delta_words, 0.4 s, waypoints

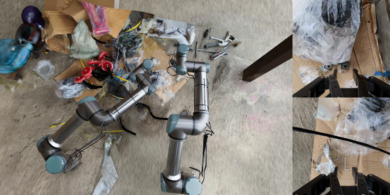R 251 1245 598, 4 100 4, -81 1 58, 41. L -6 1304 613, -6 95 31, -89 9 -44, 44. Camera 1344, 0 96 27, 100 0 0

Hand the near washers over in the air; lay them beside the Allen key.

R right 0 tipaway 0 open 1 L right 1 down 8 away 1 cw 1 close 5
